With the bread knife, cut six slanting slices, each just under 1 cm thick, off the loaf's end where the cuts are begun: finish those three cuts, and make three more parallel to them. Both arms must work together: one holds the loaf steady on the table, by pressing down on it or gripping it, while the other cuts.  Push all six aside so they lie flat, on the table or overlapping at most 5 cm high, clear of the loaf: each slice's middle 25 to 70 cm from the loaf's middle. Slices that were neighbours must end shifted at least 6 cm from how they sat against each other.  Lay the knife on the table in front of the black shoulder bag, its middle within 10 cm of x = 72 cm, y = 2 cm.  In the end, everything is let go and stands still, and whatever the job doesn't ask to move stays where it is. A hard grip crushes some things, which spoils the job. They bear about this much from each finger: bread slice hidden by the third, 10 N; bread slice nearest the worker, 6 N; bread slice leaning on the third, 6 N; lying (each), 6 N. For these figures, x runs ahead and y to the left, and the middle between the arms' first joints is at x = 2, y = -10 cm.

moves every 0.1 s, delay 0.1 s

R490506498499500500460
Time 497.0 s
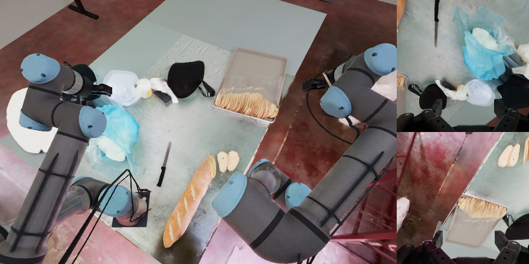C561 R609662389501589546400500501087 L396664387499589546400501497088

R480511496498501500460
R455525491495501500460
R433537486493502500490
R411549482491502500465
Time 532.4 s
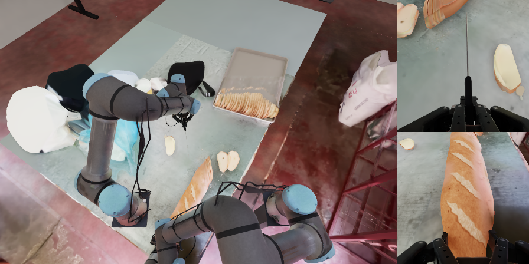C561 R460794266519581555587511453066 L474783418506592461401500483013

L579491430
L574494429500499500490
L560496438
L549497448
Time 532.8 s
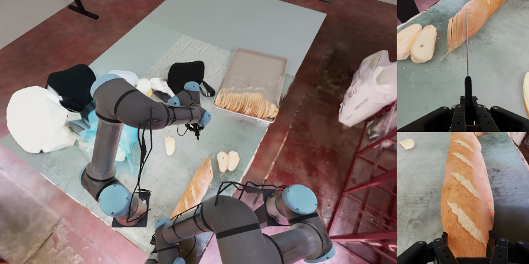C561 R460794266519581555587511453066 L493780401507591460402499483013

L533498464
L520498478
L511498488
L506498494
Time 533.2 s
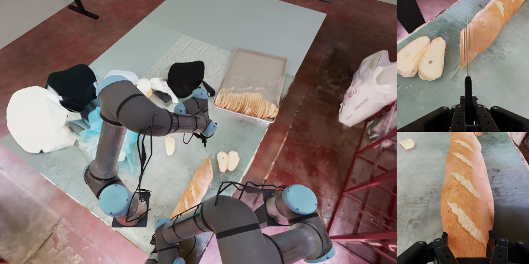C561 R460794266519581555587511453066 L502780391506591460402499482013

L503499497
L502499498
hold
hold
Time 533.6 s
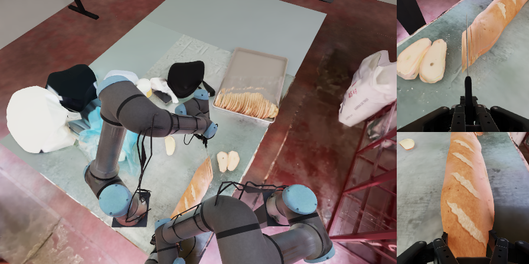C561 R460794266519581555587511453066 L503780390507591460402499482013

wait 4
L499501501
L499501502
L499503504
L498505506
L497507510501500500490
L497509512
L496510516
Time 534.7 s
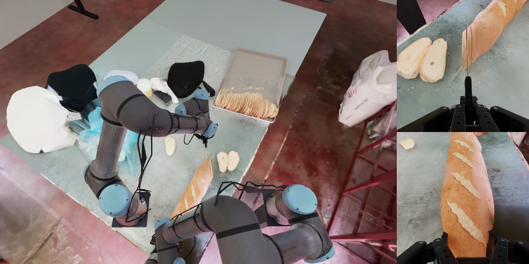C561 R460794266519581555587511453066 L503780391507592460402500482013

L496511518502500500490
L497512514
L498513508502500501490
L501513496503500501490
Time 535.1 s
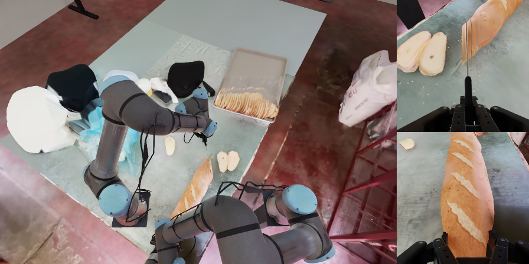C561 R460794266519581555587511453066 L502783394507592462402500482013

L503514486
L503515484
L503515485502500501490
L500515498
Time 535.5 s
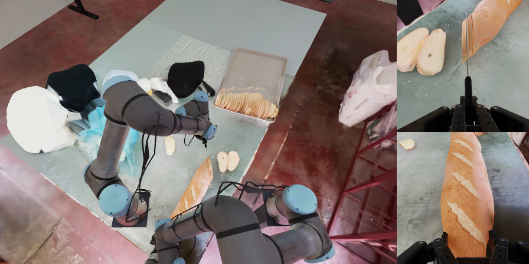C561 R460794266519581555587511453066 L502786393507593464402500482013

L497516509
L497517513
L497517513
L499516502
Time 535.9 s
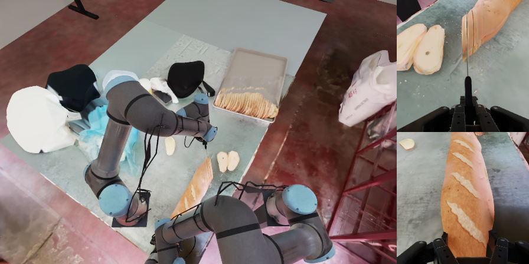C561 R460794266519581555587511453066 L502789393506593464402500482013

L501516491
L502514487
L502513485
L501511495
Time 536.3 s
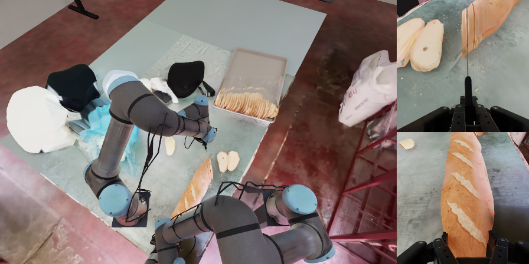C561 R460794266519581555587511453066 L502793393506593465402500482013

L499509505
L499507510
L500505512
L504503503
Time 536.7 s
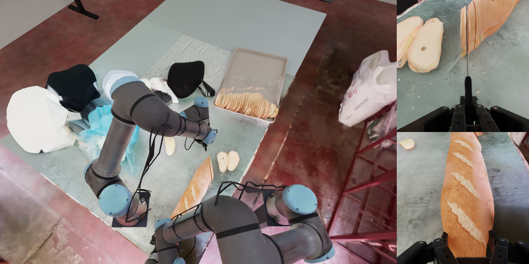C561 R460794266519581555587511453066 L503795393506593465402500482013

L508502494
L510497489
L512493486
L511487488
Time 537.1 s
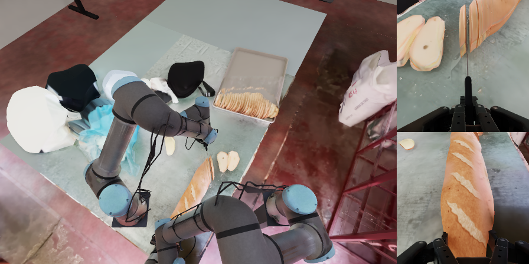C561 R460794266519581555587511453066 L504795392506593465402500482013

L510481492
L511481495
L513482496
L516486496
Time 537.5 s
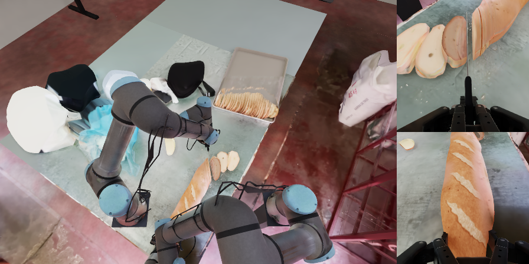C561 R460794266519581555587511453066 L506791390506593465402500482013

L520489496
L519488494
L518486492
L514481489
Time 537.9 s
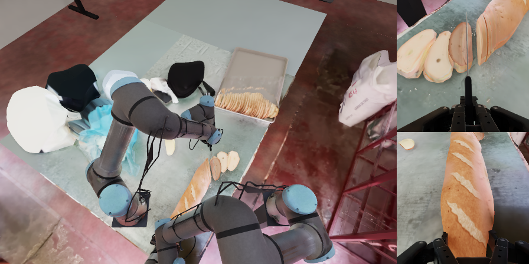C561 R460794266519581555587511453066 L510788389506593465402500482013

L510476486
L506477487
L503480487
L501486491
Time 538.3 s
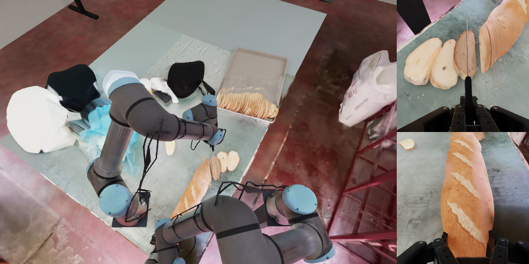C561 R460794266519581555587511453066 L513783386506593465402500482013

L501491494
L500495496
L500498498
hold
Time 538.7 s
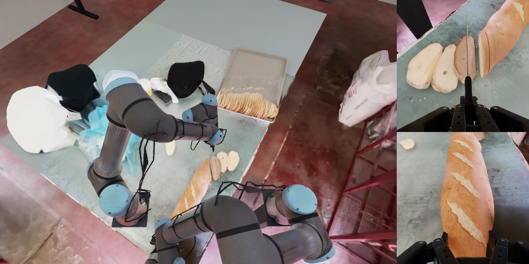C561 R460794266519581555587511453066 L513781385506593465402500482013

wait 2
L510497496501507498490
L520495493502514497490
L543488487505530494490
L564482482508544491490
L581478477510556489490
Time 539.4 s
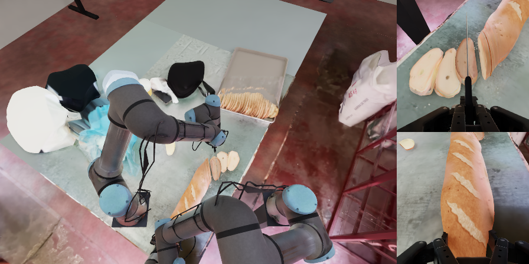C561 R460794266519581555587511453066 L516780383505594465401501489013

L591476474511563487490
L594477468512566486490
L594479464512567486490
L583488450511564487490
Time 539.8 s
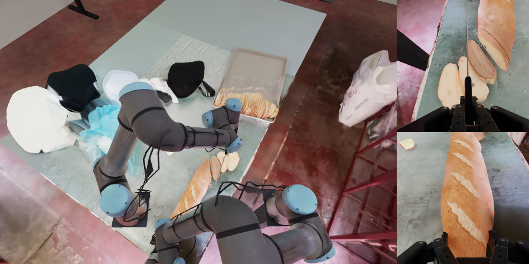C561 R460794266519581555587511453066 L538773376499596473410511542013

L572496439510561488490
L560505428508557489490
L552512421507553489490
L541517430506544491490
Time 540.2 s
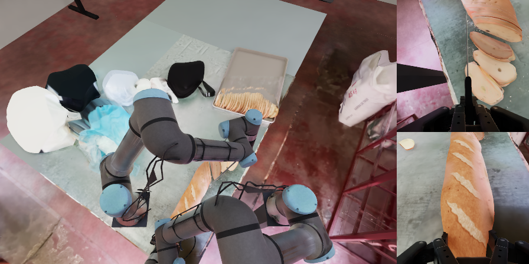C561 R460794266519581555587511453066 L554771364498598481440514578013

L531522440505536493490
L518520466504524494490
L508518489502515496490
L498507508503508494490
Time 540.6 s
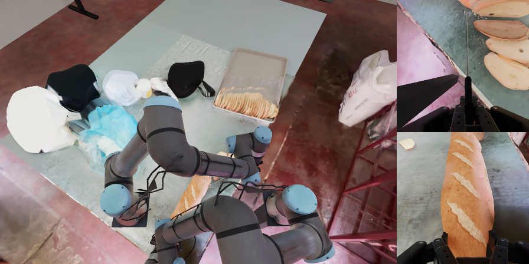C561 R460794266519581555587511453066 L563775347500599486474513596013

L491496521503504491490
L485487529504502488490
L483479533505501485490
L482478536504500486490
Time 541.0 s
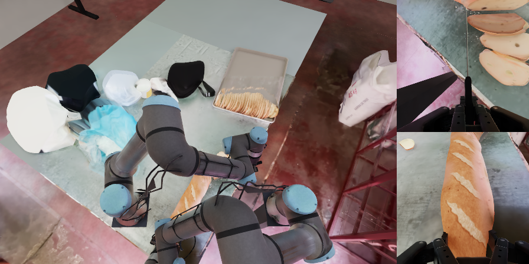C561 R460794266519581555587511453066 L562776350505599488480513597013

L482480539504500487490
L483485542503500490490
L485489545502500493490
L486493547502500496490
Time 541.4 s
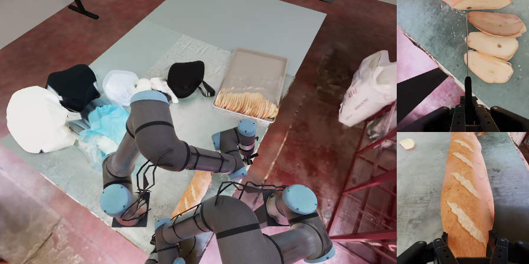C561 R460794266519581555587511453066 L558771359516598490481513597013

L488495548501500497490
L489497549
L490499550
L491503550500500501490
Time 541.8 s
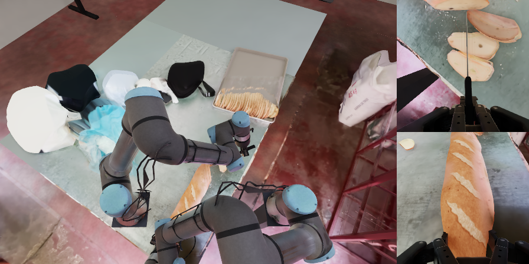C561 R460794266519581555587511453066 L555769370519598491482512598013

L492505550499500502490
L493507550499500504490
L494508550499500505490
L496513546498500508490
